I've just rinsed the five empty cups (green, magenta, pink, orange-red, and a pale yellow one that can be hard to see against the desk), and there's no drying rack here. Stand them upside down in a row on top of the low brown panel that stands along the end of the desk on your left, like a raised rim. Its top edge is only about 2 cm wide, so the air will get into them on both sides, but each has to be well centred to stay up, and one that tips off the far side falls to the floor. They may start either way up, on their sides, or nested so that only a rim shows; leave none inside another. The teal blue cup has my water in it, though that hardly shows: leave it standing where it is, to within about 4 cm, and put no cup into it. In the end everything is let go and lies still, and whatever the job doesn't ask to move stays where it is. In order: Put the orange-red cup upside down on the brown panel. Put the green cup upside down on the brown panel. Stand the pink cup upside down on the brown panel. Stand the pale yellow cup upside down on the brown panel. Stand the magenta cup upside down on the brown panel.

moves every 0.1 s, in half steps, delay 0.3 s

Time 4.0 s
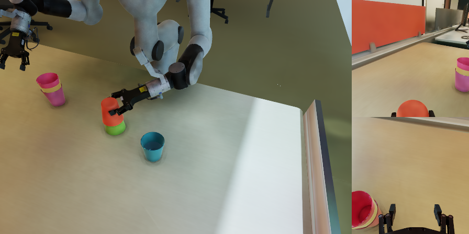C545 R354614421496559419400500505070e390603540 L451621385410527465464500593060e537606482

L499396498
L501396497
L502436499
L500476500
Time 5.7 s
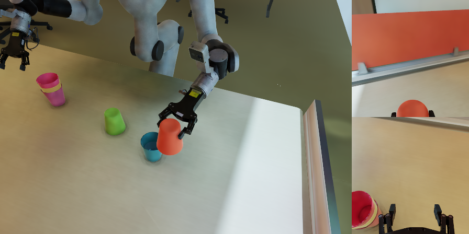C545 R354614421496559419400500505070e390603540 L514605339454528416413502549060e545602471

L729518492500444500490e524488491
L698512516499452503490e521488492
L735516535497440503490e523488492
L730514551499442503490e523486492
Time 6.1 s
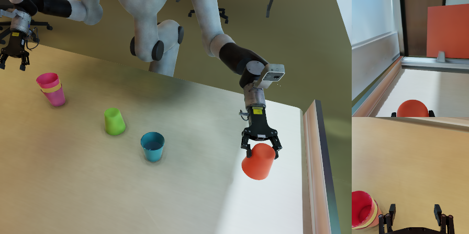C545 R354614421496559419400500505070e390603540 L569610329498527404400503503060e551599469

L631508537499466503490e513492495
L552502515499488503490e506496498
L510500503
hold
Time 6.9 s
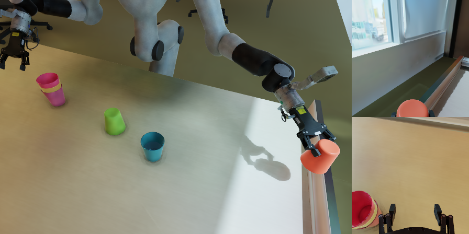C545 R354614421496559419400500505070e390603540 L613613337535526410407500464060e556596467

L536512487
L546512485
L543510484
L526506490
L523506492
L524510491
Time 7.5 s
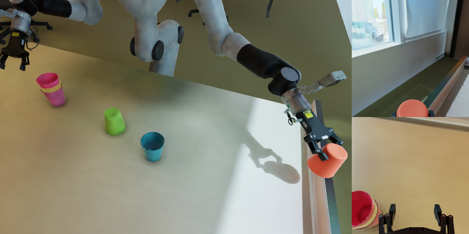C545 R354614421496559419400500505070e390603540 L620616335534526410407500464060e558594463

L526510490
L514504493
L505508496
L502512499
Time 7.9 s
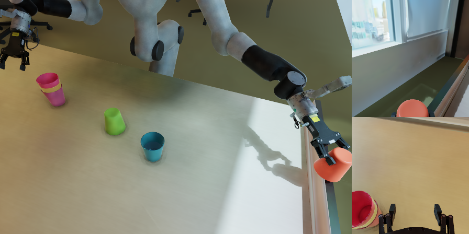C545 R354614421496559419400500505070e390603540 L625618333534526410407500464060e561590460

L502514499
L502512499
L501512497
L503514497
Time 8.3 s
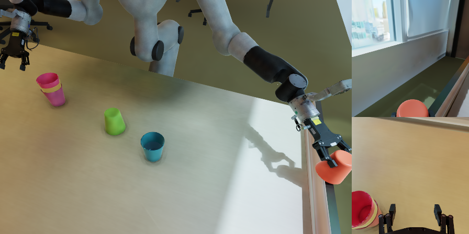C545 R354614421496559419400500505070e390603540 L626620333535526410407500464060e561589458

L502508499
L500506500
L500504500
L500504500
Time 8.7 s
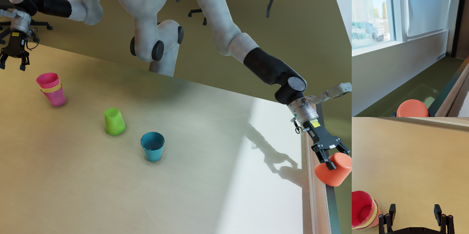C545 R354614421496559419400500505070e390603540 L627622332535526410407500464060e561588456

L499506503
L499506503
L499504503
L498504501
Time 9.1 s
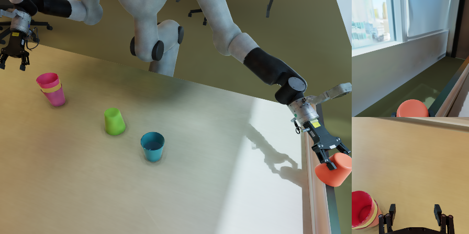C545 R354614421496559419400500505070e390603540 L627622332535526410407500464060e561588456

L500504500
L500504500
L498504501
L498504501
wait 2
L498504501500500500514
L499502503500500500510
L494474517499500498508
L492430531
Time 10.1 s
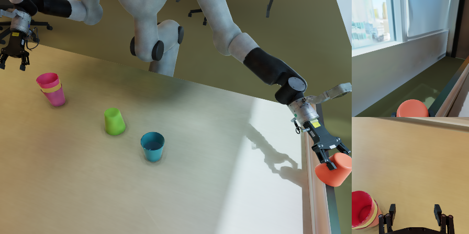C545 R354614421496559419400500505070e390603540 L627622332535526410407500464061e561588457

L490416538
L490418538
L492416535
L489416534
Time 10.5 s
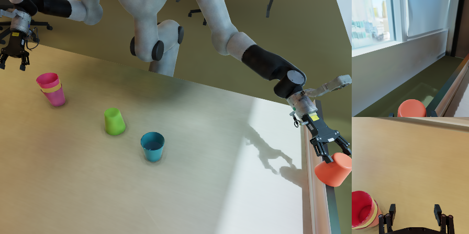C545 R354614421496559419400500505070e390603540 L625617337534527410407500464069e561592463

L495444521
L500474506
L503492501
L502490499
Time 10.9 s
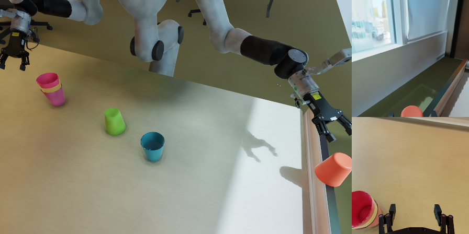C545 R354614421496559419400500505070e390603540 L622603343534526410407500464069e561595471

L504490499
L502492499
L502492499
L502494499
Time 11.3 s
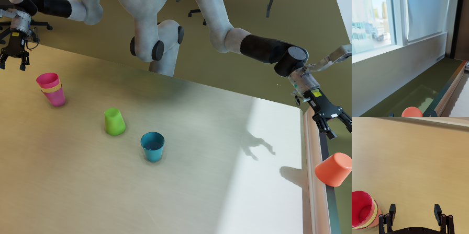C545 R354614421496559419400500505070e390603540 L622602344535526410407501464069e561595472

hold
hold
hold
hold
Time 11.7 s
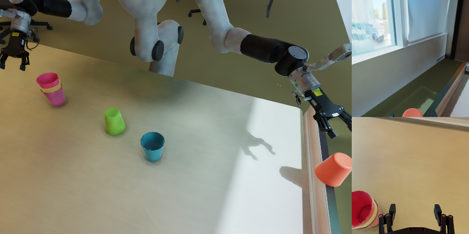C545 R354614421496559419400500505070e390603540 L622601344535525410407501464069e561595472

L484500491500504500500e499500498
L437502474501518497500e497502499
L367508453502538495500e496502500
L303516445504556492500e492504501
L246528453507570491500e490506502
L204538479509580490500e488508502
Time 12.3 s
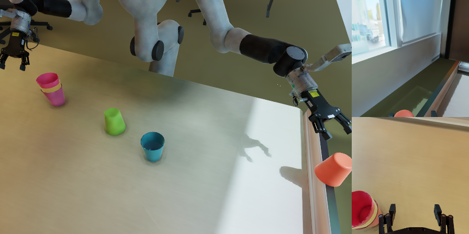C545 R354614421496559419400500505070e390603540 L614601340527525407404502473069e561595472

L175546516509588490500e488508502
L167554562511594494500e486508503
L304536551508556497500e492506503
L316536574508554497500e492506503
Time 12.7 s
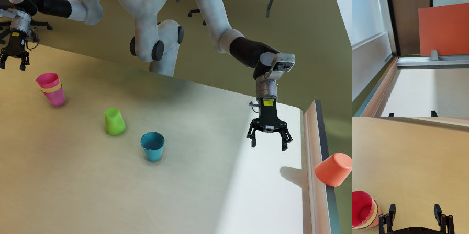C545 R354614421496559419400500505070e390603540 L560606333478529407404508525069e560596472

L263546626511576494500e491506503
L243552670515586494500e486508503
L292542675514578497500e489506504
L342532661510566498500e491506503
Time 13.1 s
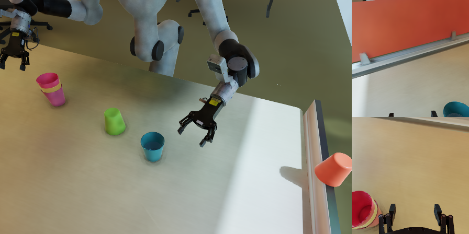C545 R354614421496559419400500505070e390603540 L511614348437536431428508569069e558597472

L393522627508548499500e492504503
L440512580506528500500e497502503
L476506532502510499500e499502503
L495502508
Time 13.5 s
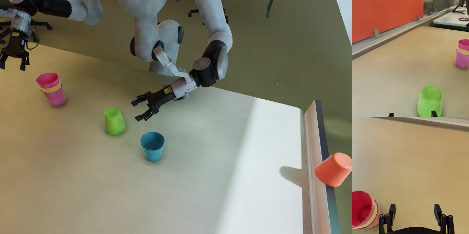C545 R354614421496559419400500505070e390603540 L472622381413542474472502596069e556598472

L499502503
L499502503
L499502503
L499502503
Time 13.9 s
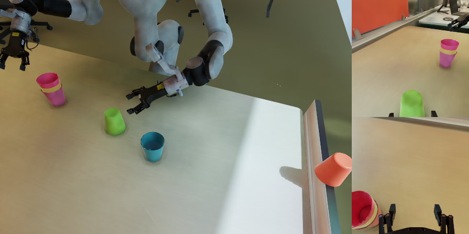C545 R354614421496559419400500505070e390603540 L467623388411542482480500598069e555599472

hold
L475520496
L454538491
L448538492
L468522495
L475518495
L476520492
L475518495
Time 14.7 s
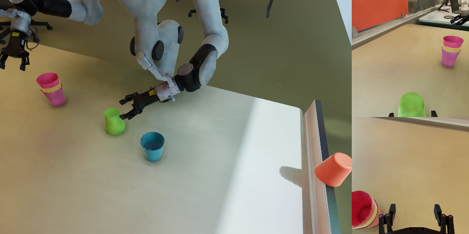C545 R354614421496559419400500505070e390603540 L459630387411543482480500598069e550600471

L481514494
L483512495
L486510497
L488510496
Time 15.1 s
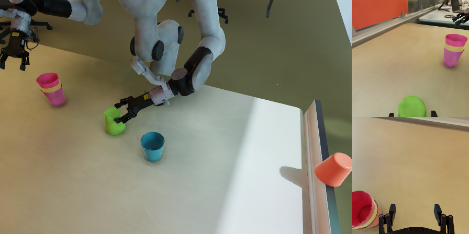C545 R354614421496559419400500505070e390603540 L455633386411542482480500598069e547601469

L488510496
L488508496
L490506497
L495504498
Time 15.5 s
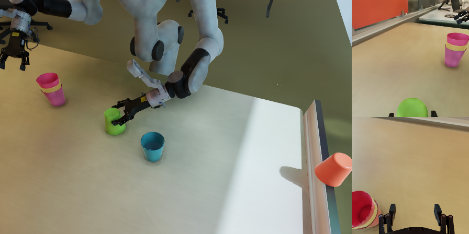C545 R354614421496559419400500505070e390603540 L452636385411542482480500598069e545602468

hold
hold
hold
L499500498500500500493
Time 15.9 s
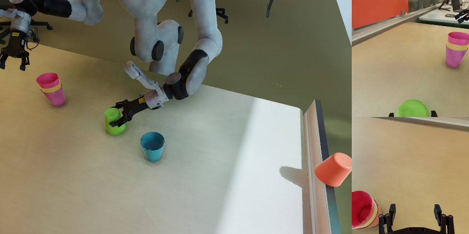C545 R354614421496559419400500505070e390603540 L451637385411542482480500598069e543602468

L499500498500500500493
L500498500500500500486
L500498500500500500486
L500460500500500500486
L500420500500500500493
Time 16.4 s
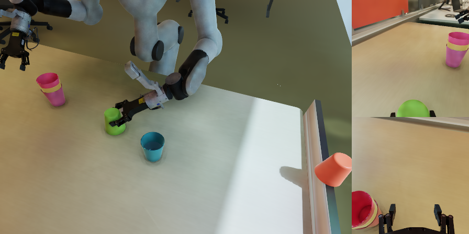C545 R354614421496559419400500505070e390603540 L451637384411542482480500598062e543602467

L502396499498502501493
L502398499498502501493
L501398497
L501398497
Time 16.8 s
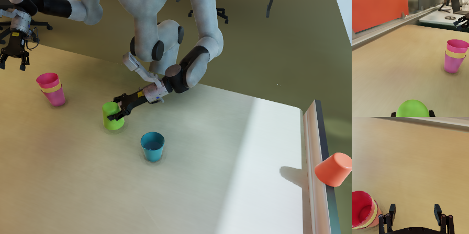C545 R354614421496559419400500505070e390603540 L450627385411543482480499598061e545601467

L501396497
L501396497
L501434497
L501476497e509492490
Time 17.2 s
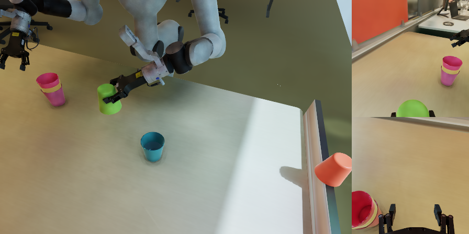C545 R354614421496559419400500505070e390603540 L451607385411543483481499598061e546599463

hold
hold
hold
hold
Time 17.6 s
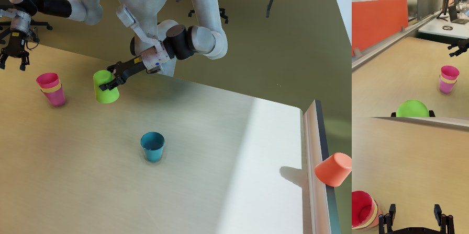C545 R354614421496559419400500505070e390603540 L451597385411542483481500598061e547597459

L509500490500496500490e503500503
L535506462501482502490e508502510
L573518422504466505490e517502522
L618532392507452506490e526502529
L667540374506438504490e531502538
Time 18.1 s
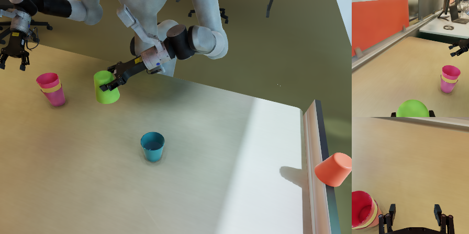C545 R354614421496559419400500505070e390603540 L452597383411542480478501598061e548597459

L716548369506426504490e536500546
L764554379505418502490e540496551
L805558402506414500490e543494552
L831552437506412498490e543490552
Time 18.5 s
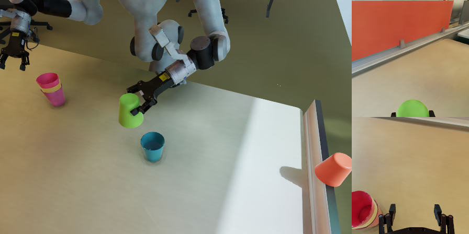C545 R354614421496559419400500505070e390603540 L479602359423539449443496582061e553597465

L702532476503448497490e527492533
L704526499502448495490e524490531
L776520515502428495490e529486538
L822520545504420494490e535482543
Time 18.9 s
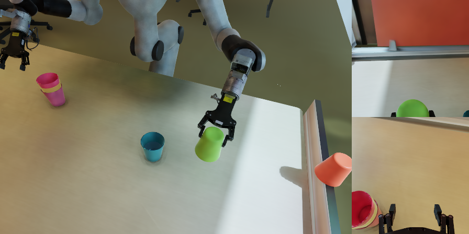C545 R354614421496559419400500505070e390603540 L537611341464541416407494537061e561596475

L779506567502432495490e531482538
L730500575502442493490e526484531
L667496566502456493490e519486523
L595496544501476497490e512492515
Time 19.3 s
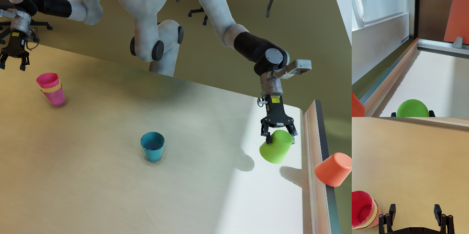C545 R354614421496559419400500505070e390603540 L591615346508542410401497490061e566593481

L536498517500492500490e506496504
L510500503
hold
hold
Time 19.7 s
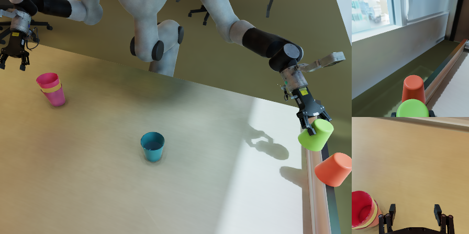C545 R354614421496559419400500505070e390603540 L620614357532542415407500464061e569591486

hold
R505496496500498500500e497500497
R520486480498492501500e490498489
R543470461494484502500e481496477
R567456445492478503500e470494466
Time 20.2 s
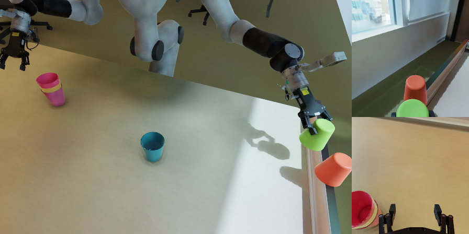C545 R354614421496559419400500505070e389603540 L621614357533542415407500464061e570591486

R586444434491470505500e460490455
R601432433492464507500e452482445
R613428437493460509500e445476439
R621432447494458513500e442468436
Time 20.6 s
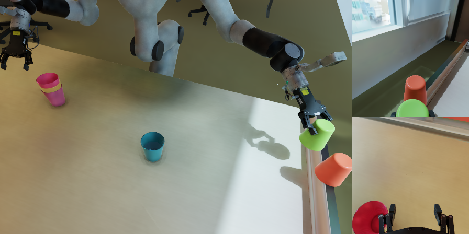C545 R365608412505556417400499493070e385601535 L621614357533542415407500464061e570591486

R623438459497456516500e440458435
R621448475499456522500e435448434
R607462490503458525500e437438438
R592478506508460527500e437428444
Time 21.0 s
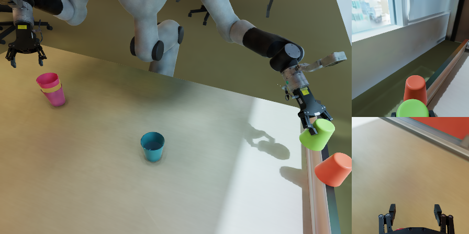C545 R389595401526554420407492465070e374596524 L621614357533542415407500464061e570591486

R568492517510464528500e440420452
R544506526514470531500e444416463
R518520536518476532500e449412472
R494526541519482529500e453412483
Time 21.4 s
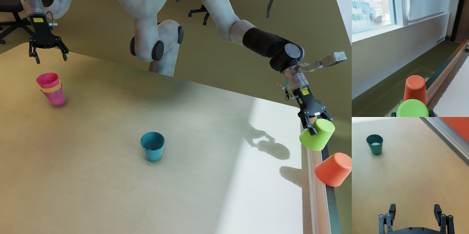C545 R410590400539563432424481438070e362584512 L621614357533542415407500464061e570591486

R471528543519488529500e460414496
R453530545521494528500e465416502
R443526547522500524500e470422511
R434524548520504520500e475430520
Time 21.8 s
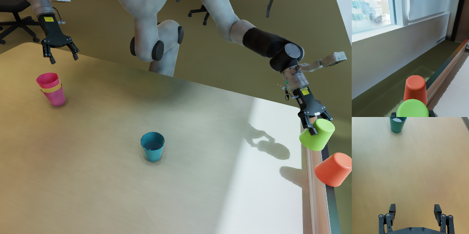C545 R414596408535578448439477424070e353567508 L621614357533542415407500464061e570591486

R432520547519506516500e481438524
R434516546518508515500e484446527
R439512542515510512500e488454526
R447508537514510508500e492464524
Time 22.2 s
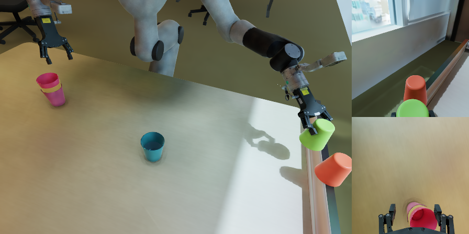C545 R403602419522590462443480420070e347552510 L621614357533542415407500464061e570591486

R458506530511508507500e495472521
R470502522508506504500e497480516
R481500513e498490511
R491500503e500496504
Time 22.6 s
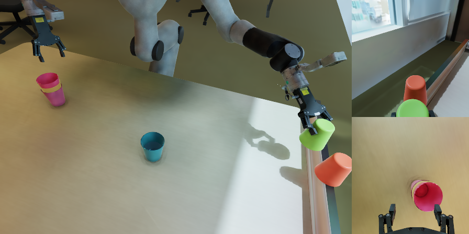C545 R392605427514595472440485422070e345544514 L621614357533542415407500464061e570591486

hold
hold
hold
hold
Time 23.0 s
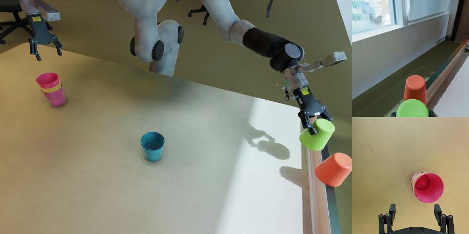C545 R389605429512596474438487422070e344542516 L621614357533542415407500464061e570591486

R502518495500500500461 L518506496
R505534490500500500461 L536510489
R509546490502500499472 L543512484
R509546490502500499491 L542512482
R507530495 L526508488
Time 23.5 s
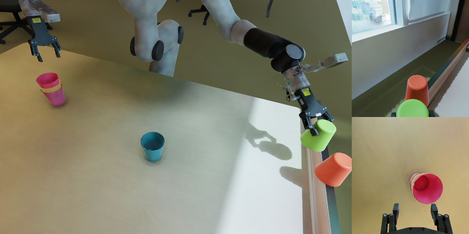C545 R389607428512596473438486423049e344543516 L623615357533542415407500464061e571590485

R506526498 L522506490
R504528494 L522508490
R507528495 L524508491
R506518498e501494491 L512504493
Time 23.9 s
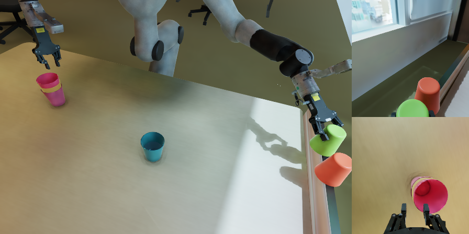C545 R390614426512596473438486423031e345545513 L630617354533542416407500464061e573587480

R504514499e499490492 L505508496
R500510494 L501512497
R502512495 L501516497
R503514497 L499514498
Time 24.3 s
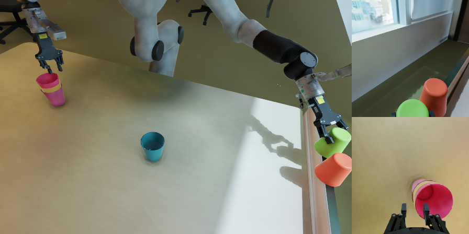C545 R391619426512596474438487423031e345546512 L634619353533542416407500464061e574586477

R503516497 L499512498
R503516497 L499512498
R504512499 L499512498
R503506501 L497506497
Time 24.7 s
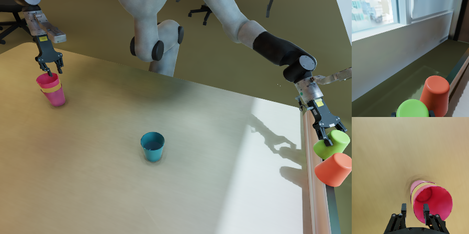C545 R390621424512596473438486423031e346546511 L635622353533542416407500464061e574586476

R503504501 L497504499
L497504499
hold
L498502501
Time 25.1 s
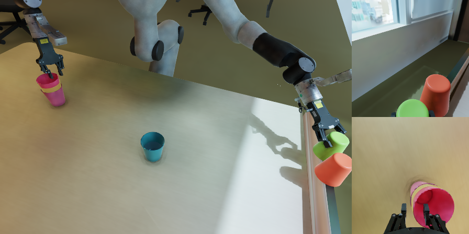C545 R391623424512596474438486423031e346547510 L635623352533542415407500464061e574586476

L498504501
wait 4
R500500500500500500493 L498502501500500500514
R500498500500500500493 L498502501500500500509
R500498500500500500486 L495474515500500500507
R500498500500500500486 L491442527
R500498500500500500488 L493442522
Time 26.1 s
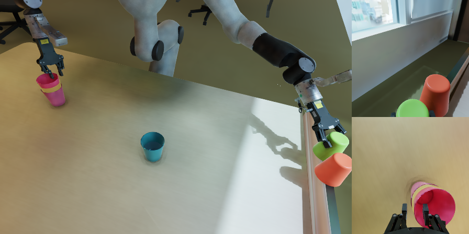C545 R391623424512596474438487423027e346547510 L635624352533542415407500464065e574586476

R500498500500500500491 L493446522
R500500500500500500493 L493436526
R500500500500500500495 L497442520
R500466500e496474501 L495438521
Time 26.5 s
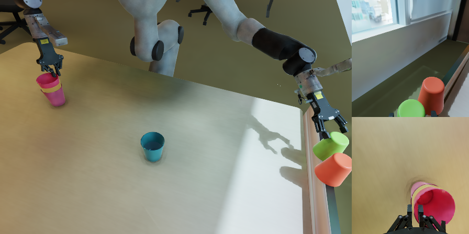C545 R391623424512596474438487423008e346547510 L633616357532543416407500464069e574587482

R500432500e496460501 L491424529
R495418493 L495442517
R498432494 L500478506
R497446497 L501496502
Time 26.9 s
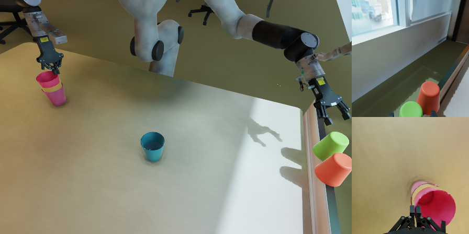C545 R391619425513596475438488422002e346545510 L631604361532543416407500464069e575586487

R499468496 L502494499
R499474496 L502492499
R500474500 L502492499
R499472498e501474502 L502494499
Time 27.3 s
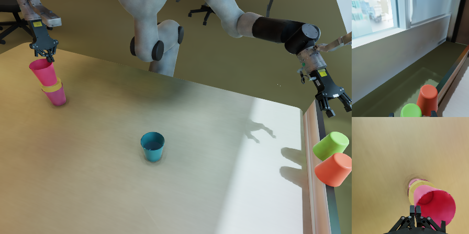C545 R391607424512596474438487423002e345539510 L630600363532543415407500464069e575586489

R497478499e501474502
R496478495
R499482498
R500486500
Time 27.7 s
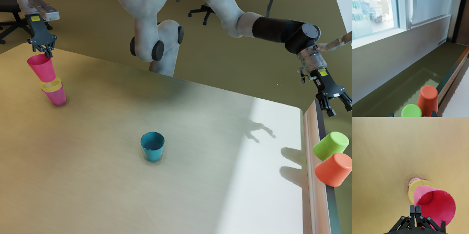C545 R391603424512596475438488423002e345536510 L631600363533542415407500464069e575586489

R500486500
R500486500
R499492498
Re500488500
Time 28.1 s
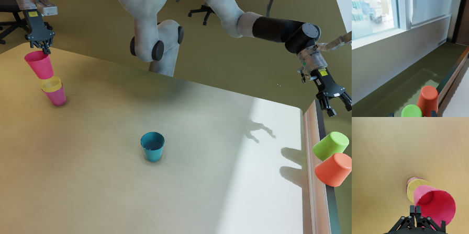C545 R391599424512596474438487423002e345534510 L631600363533542415407500464069e575586488

Re500490500
R497496497
hold
hold
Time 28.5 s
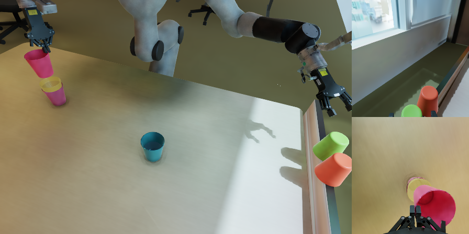C545 R391598424512596474438487423002e345533510 L631600363533542415407500464069e575586488

hold
hold
R508502497e501502497
R530504493500496494499e503508486
